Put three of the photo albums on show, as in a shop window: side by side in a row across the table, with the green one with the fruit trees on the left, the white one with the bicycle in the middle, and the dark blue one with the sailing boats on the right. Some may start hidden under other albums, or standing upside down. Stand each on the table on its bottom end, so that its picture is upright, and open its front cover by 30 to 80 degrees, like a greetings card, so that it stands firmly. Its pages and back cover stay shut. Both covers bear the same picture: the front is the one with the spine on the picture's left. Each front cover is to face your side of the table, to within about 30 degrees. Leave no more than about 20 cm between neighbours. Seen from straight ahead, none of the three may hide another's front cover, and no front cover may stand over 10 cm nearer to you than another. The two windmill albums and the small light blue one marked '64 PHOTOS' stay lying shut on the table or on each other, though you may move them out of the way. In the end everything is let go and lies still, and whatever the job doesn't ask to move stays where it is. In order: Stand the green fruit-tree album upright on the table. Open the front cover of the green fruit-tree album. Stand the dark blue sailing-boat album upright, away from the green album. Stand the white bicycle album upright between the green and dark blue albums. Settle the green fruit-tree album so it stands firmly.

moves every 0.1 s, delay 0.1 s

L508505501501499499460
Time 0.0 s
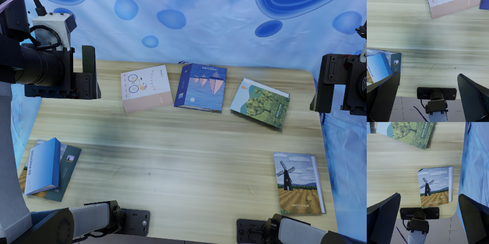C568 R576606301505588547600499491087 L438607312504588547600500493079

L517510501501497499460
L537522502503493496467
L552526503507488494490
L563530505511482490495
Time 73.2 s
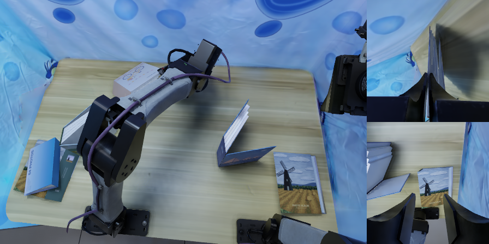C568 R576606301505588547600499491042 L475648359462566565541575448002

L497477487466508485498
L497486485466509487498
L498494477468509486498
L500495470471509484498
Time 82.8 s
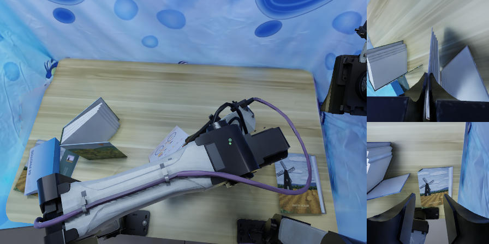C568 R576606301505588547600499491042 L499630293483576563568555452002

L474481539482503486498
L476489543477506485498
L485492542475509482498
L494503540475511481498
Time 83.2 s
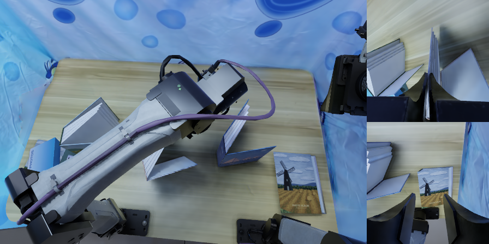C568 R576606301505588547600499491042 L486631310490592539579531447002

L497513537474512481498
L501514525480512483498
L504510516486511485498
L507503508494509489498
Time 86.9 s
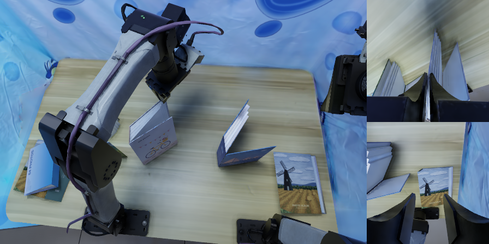C568 R576606301505588547600499491042 L481640323508599507573499432003

L503497521509502498497
L503497521509502498497
L503497521509502498497
L503498521509502498497
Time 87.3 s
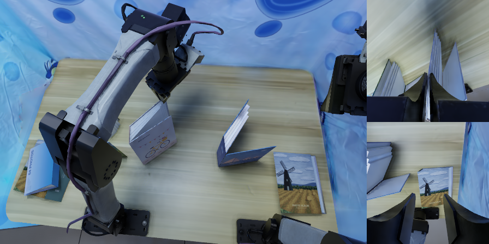C568 R576606301505588547600499491042 L481640323508599508573499432003

L504496515509502499497
L505495508510502499497
L509491492513502502497
L512488478516502504497
L520483468521501509497
L525478465524500512497
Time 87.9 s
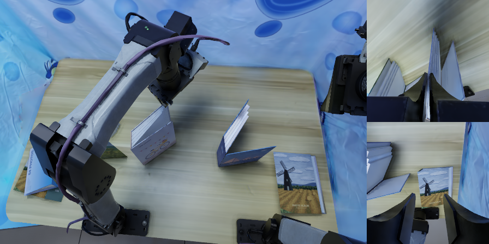C568 R576606301505588547600499491042 L487640315503598519569511428003

L527476468529498515498
L525475471532495516498
L521475474535494516498
L517473476536493514498
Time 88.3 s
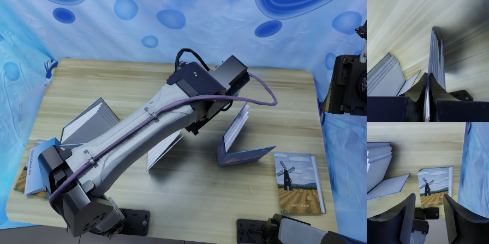C568 R576606301505588547600499491042 L499639303489592538561536430002

L505473480532493509498
L493476484528494507498
L479474489521495501498
L473469492517497496498
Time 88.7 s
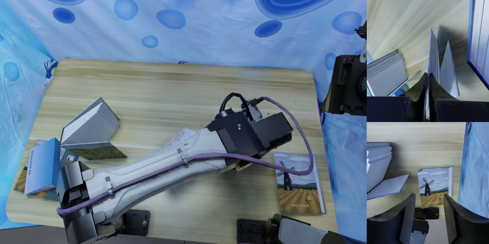C568 R576606301505588547600499491042 L503638294482578559558557442002

L470463493514499489498
L473458493514502485498
L476460494513503484498
L478464494512504485498
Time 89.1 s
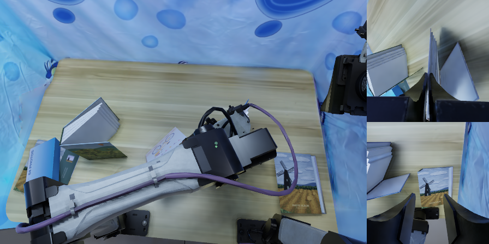C568 R576606301505588547600499491042 L495632290490576564565554446002

L478467497510504486498
L478469499509505486498
L481472509504505487498
L483476518498504487498
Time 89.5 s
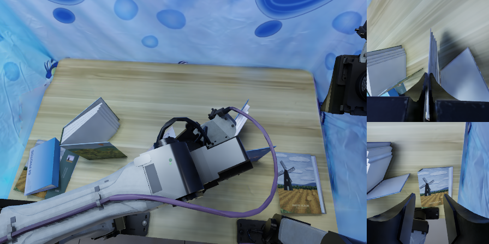C568 R576606301505588547600499491042 L489628289499574567569549446002

L489484534488503489498
L495490543481505491498
L504493548476508491498
L511497549475510490498
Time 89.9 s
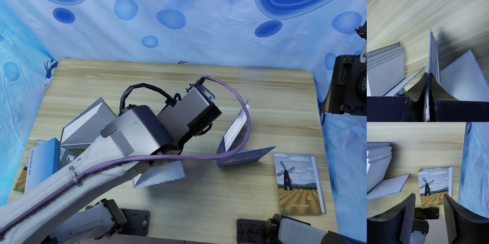C568 R576606301505588547600499491042 L483630303498586550576534444002

L510503541474512490498
L507506534474511490498
L506505522480510492498
L506504513486509493498
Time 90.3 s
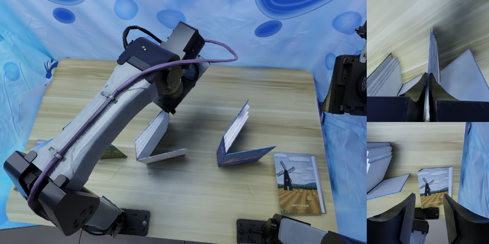C568 R576606301505588547600499491042 L484638318505598521576510435002

L506501503493507494498
L506499501498506495498
L504496502502504496498
L504497503503503497498
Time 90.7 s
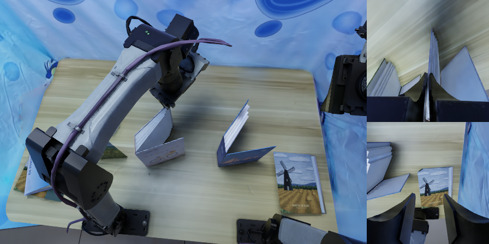C568 R576606301505588547600499491042 L485640318508599514573504432002

L503496502502503498498
L503496502503502498498
L502496502503502498498
L502496503503502498498
L502496503503502498498
L502496502502502498498
L502496502502502498498
L502496502503502498498
L502496502503502498498
L502496503503502498534
L502496503502501498534
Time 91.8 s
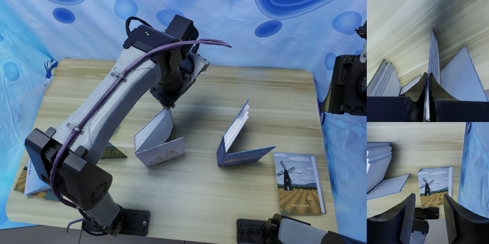C568 R576606301505588547600499491042 L485641318509598515572504431022

L501495502502501499525
L501494501
L500494500
L500494500
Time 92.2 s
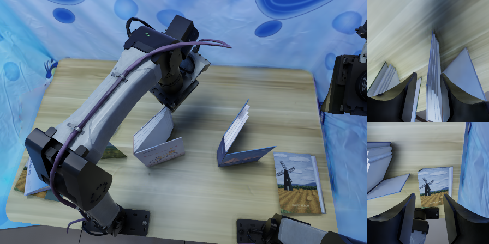C568 R576606301505588547600499491042 L485641319510598516572504430035

L500494500
L501496500
L501498500501500498500
L503503500502500495500
L504509498502501494500
L504511497502501493500
L504510498502501493500
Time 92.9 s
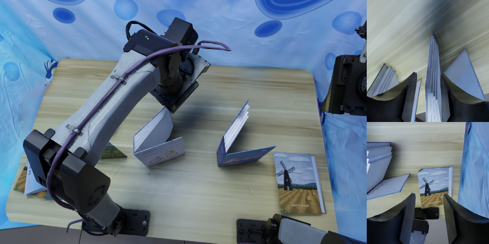C568 R576606301505588547600499491042 L485644318512598516571503430035

L504505501502500494500
L504502501501500495500
L503500500501500496500
L501500498
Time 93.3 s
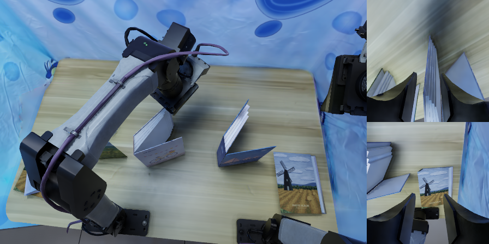C568 R576606301505588547600499491042 L486644319515597518571502430035

L500500498
L500500497
L500500498
hold
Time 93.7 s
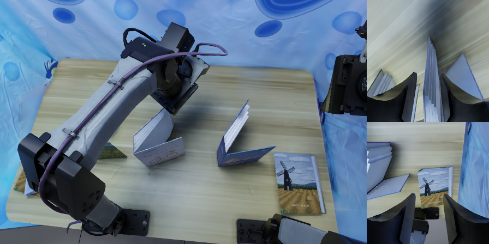C568 R576606301505588547600499491042 L486644318517597518571500430035

hold
hold
hold
L499500499500500501464
